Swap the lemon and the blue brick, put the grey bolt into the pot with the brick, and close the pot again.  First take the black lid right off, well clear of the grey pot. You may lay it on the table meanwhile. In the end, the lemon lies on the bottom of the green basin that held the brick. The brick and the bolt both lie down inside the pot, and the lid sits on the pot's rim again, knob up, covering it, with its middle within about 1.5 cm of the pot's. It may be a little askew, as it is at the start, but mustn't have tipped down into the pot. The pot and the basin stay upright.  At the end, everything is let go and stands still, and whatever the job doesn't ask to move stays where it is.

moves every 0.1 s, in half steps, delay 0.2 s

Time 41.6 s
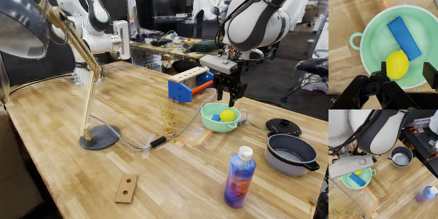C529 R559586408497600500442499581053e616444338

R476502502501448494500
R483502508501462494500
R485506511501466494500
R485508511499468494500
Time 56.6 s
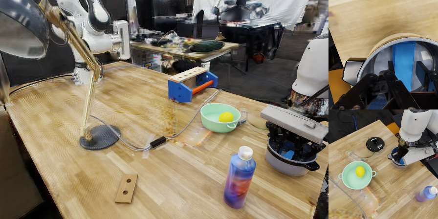C529 R593604353500600500446500584038e620437327

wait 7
R502470496
R504438496
R504394502
R503358508500500502500
R503368532497498508500
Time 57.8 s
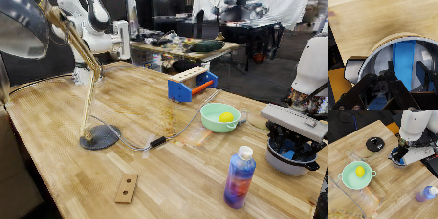C529 R592601354501600499446502584038e624434324

R503392551497498512500
R506424565495498516500
R505458577491498513493
R500478588489498513493
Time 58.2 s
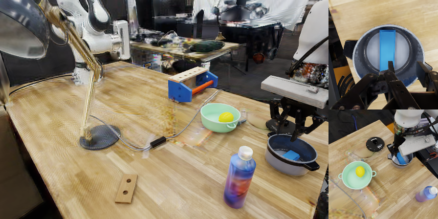C529 R592584363495600497446500584037e637427315

R495490598489500513500
R495498574493500509500
R495506576491500507500
R493510580491500507500
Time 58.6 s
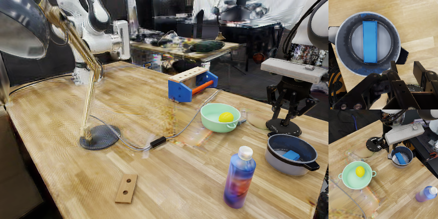C529 R591581374488599494446499584031e638427317

R491508594489500509500
R495508576491500507500
R496510582491500507500
R494510584491500509500
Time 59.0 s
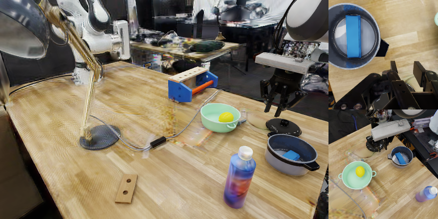C529 R590581384484598490446499584031e635429322

R491508596491500511500
R495508576491500507500
R497514578491500507500
R495520572491500507500
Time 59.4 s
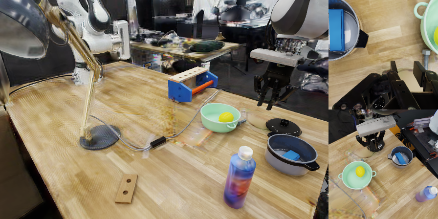C529 R589581397478597486446499584031e632433330

R495520572493500507500
R496520568493500507500
R497516550493500505500
R499520538496500504500
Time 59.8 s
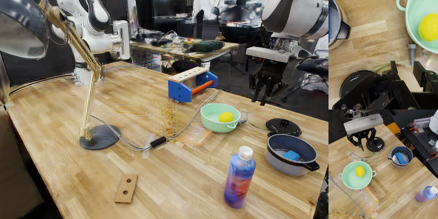C529 R588583405474595484445499584031e630436336

R497522530
R498524524496500502500
R498524520
R498522520
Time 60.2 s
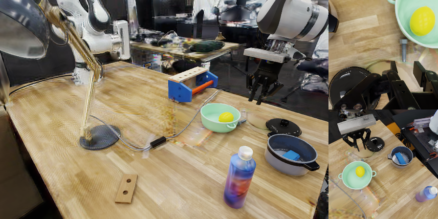C529 R588586409473595482445500584031e628440341

R500520518
R498518518498502502500e502518526
R499516516e504516524
R501510514
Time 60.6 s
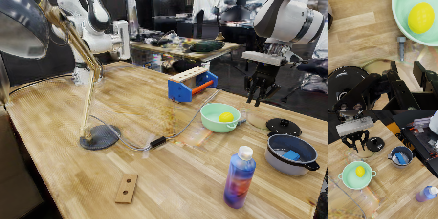C529 R588588411472594481445500584031e628442344

R503506512
R503504510
R503502508
R503502506
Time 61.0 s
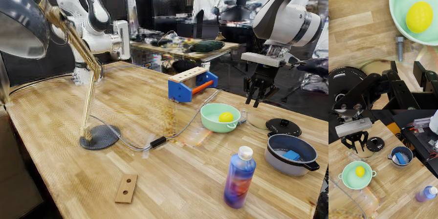C529 R588589412471594481445500584031e628443345

R503504506
R504504504
R502502502
hold
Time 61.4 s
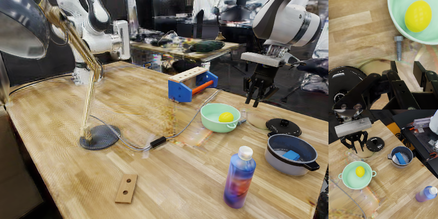C529 R588589412471594481446500584031e628443345

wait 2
R494518495498498500500
R485536493
R479552492498496500500
R474560494
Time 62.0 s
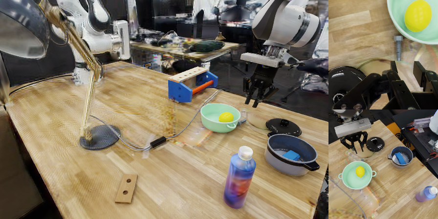C529 R587591412471594481445501584031e627444347

R478554500502496500500
R482548504
R485540507
R489532507
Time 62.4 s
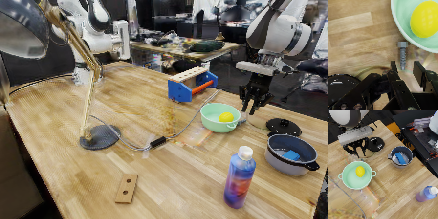C529 R584599410473594478443503582031e625449350

R491526507
R493522505
R495520506
R497520506
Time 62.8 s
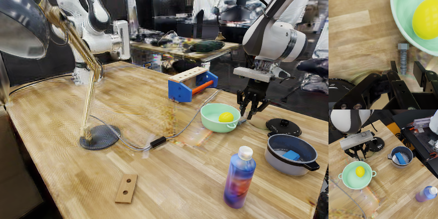C529 R583603409473594478443503582031e623451352

R497516506
R500512504
R500508502
R500504502
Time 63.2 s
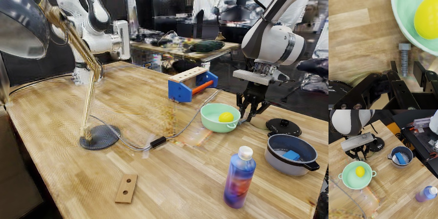C529 R583605409473594478443503582031e623452353

R500502504
R500502504
R500502504
hold
hold
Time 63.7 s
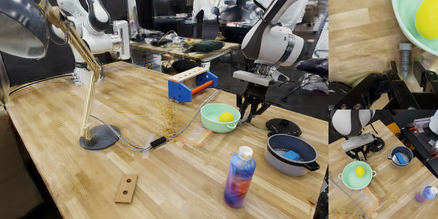C529 R583605409473594478443502582031e623453353

hold
R502500496
R503500494
R502498496
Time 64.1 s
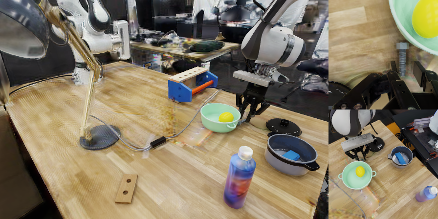C529 R583606410472594480443501582031e623453354

R502498496
R502496498
R500496498
R500496498
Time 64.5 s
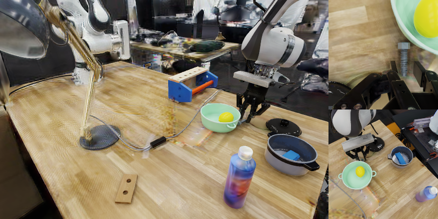C529 R583606410472594480443501582031e623453353

R500496498
R500496498
R500496500
R500496500
R500496500
R500496498
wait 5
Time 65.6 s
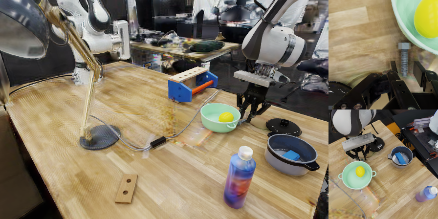C529 R583605409472594480443501582031e623453353

R500500500500498500468
R500500500500498500468
R500500500500498500472
R500500500500500500482
R500500500500500500491
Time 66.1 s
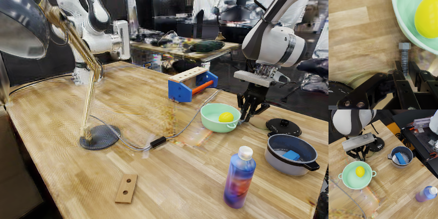C529 R583605409472594480443501582009e623452353

R500500500500500500491
R500500500500500500491
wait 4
R512476503
R524452506
R527412509
R528380507
R528370476499498494491
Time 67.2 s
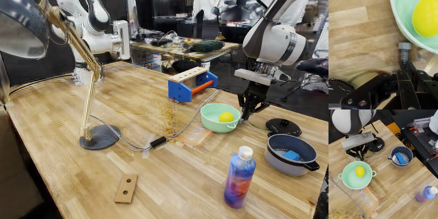C529 R584601411471594481443499582008e625449350

R527372446501500488491
R524408412503502484491
R522442390504504480491
R524468390506504480491
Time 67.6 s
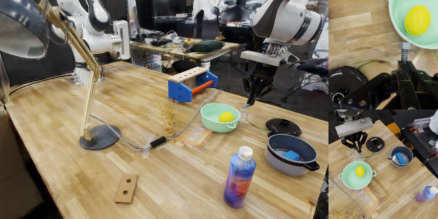C529 R586584409473595483442498582008e629440341

R528486394510504479491
R527492400512504479491
R527494406512504481491
R525492408512506481491
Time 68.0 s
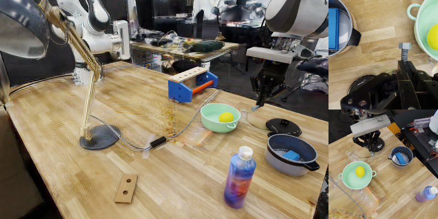C529 R588581392481597486443501582008e633432329

R522490410512506483491
R520490413514506483491
R518492417513504485491
R515492425511504487491
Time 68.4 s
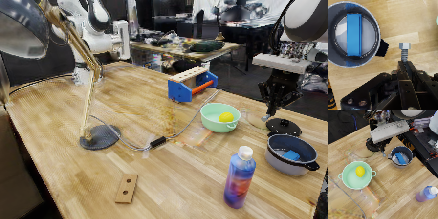C529 R590581378490599491443502582008e636429320

R510494435511504489491
R507494448509504491491
R503494466509504495491
R502498476507504495491
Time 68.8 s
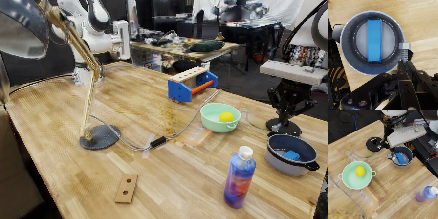C529 R592581367496600495444502583008e640426314

R501502484506504497491
R499506486506504497491
R497508488506504497491
R497508488504502496491
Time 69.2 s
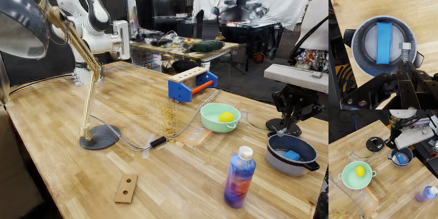C529 R593582362498600497444502583008e641426312

R497508488504502496491
R495508489504502496491
R494506495504502496491
R494504499
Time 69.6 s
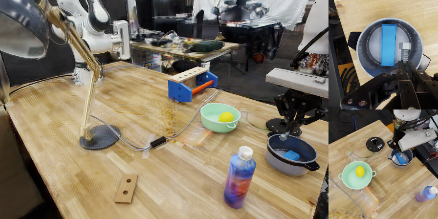C529 R594583360499600497445502583008e641426312

R494502503
R493500505
R493500507
R493500507
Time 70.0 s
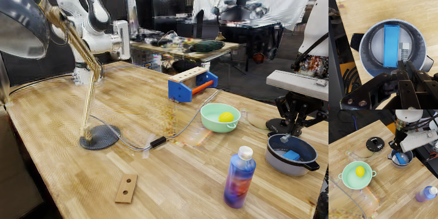C529 R594583359500600498445502583008e641426311

R493500505
R495502506
R496502504
R498502504
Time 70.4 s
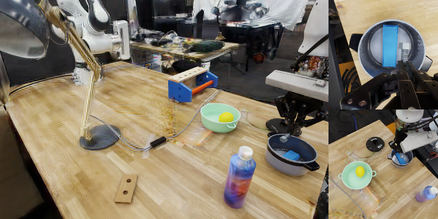C529 R593583359500600499445501584008e641426311

R498502504
R498502504
R498502504
R500502504
hold
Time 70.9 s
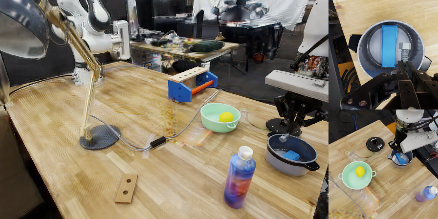C529 R593583359500600499445501584008e641426312

hold
hold
hold
hold
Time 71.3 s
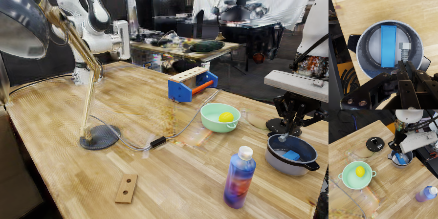C529 R593584359500600499445501584008e640426312

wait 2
R500520504500502500491
R497540510
R497560510
R497568510
R497564506
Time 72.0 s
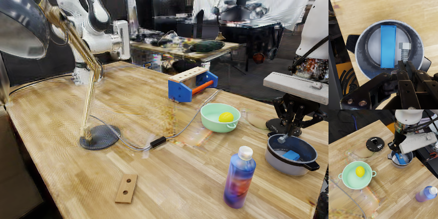C529 R593588360501600500445501584008e636428316

R495556506
R495546506
R495536506
R497528506
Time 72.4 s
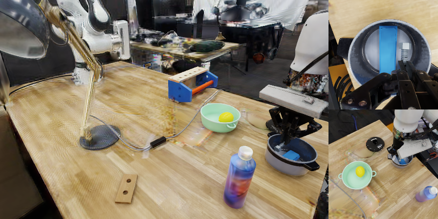C529 R593595360501600499446501584008e629431322

R497522506
R497520506
R497520508
R497516506
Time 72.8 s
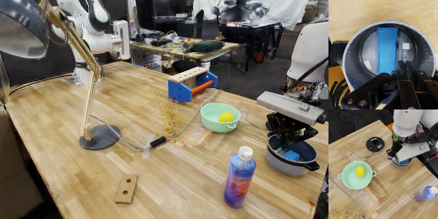C529 R593599360501600499446502584008e625433325

R500514504
R500510502
R502506502
R500504502
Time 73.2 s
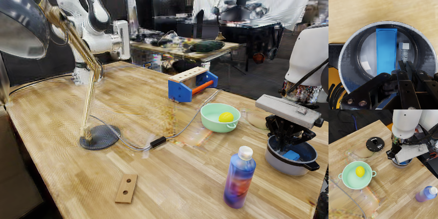C529 R592601361501600499446502584008e624435327

R500500504
hold
R500500504502500502514
R502500502502500502508
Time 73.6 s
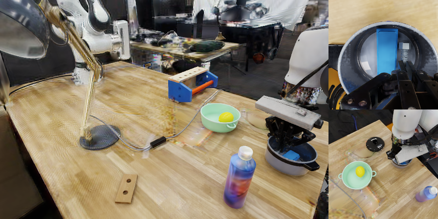C529 R592601361501600499446502584008e623435328

R502500500500500502508
hold
hold
hold
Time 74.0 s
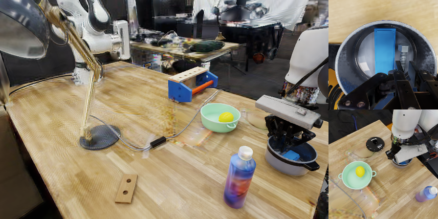C529 R592601361500600499446501584016e623435328

hold
hold
hold
hold
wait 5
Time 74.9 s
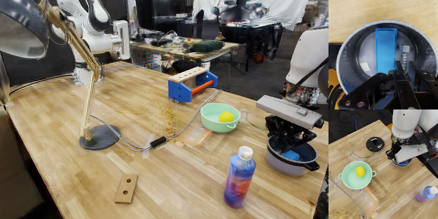C529 R592601361500600499446501584016e626434326

R502466498
R502432496
R511392507
R520360518
R535376537
R550406551
R561440560
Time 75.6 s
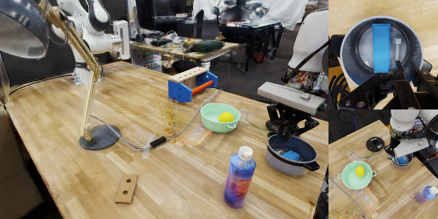C529 R594586366499600500447500585016e635429319

R554468547
R553486553499498494538
R552492563499498494538
R555492577497496494535
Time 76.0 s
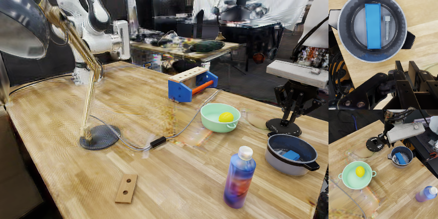C529 R601581374498600501448498585024e643426315

R544496566497496494525
R546504572497498494516
R545512574497498494507
R551518581495498493500
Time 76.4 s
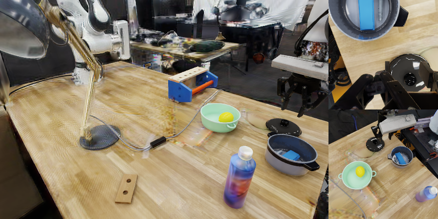C529 R607580382497600501447497585055e643426317

R547536579495500493500
R540548568494500495500
R529554555494500495500
R522550548
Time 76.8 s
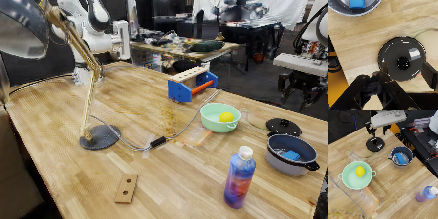C529 R615583392499600501447499585054e640429324

R511548537
R502542526
R496538518
R495532516
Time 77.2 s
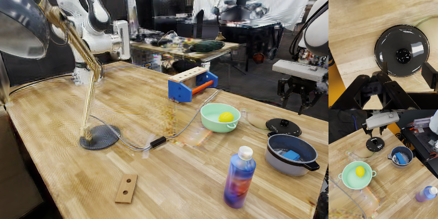C529 R617589396500600500447500585054e637432330

R495528516
R497526516
R497526516
R497524514
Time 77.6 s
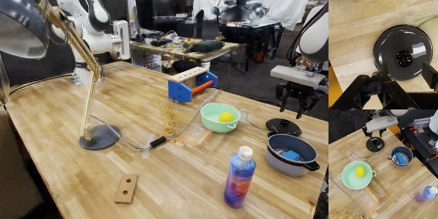C529 R617592396500600499447500585054e635434333

R495518514
R495512514
R495508514
R495506514
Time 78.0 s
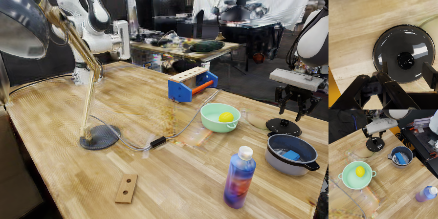C529 R617595396500600499447501585054e634435335

R495504514
R497504512
R497504508
R500504504
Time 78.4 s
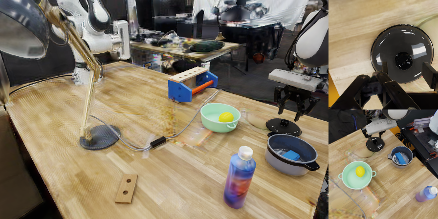C529 R617595397500600500447500585054e633436336

hold
hold
hold
R500496496
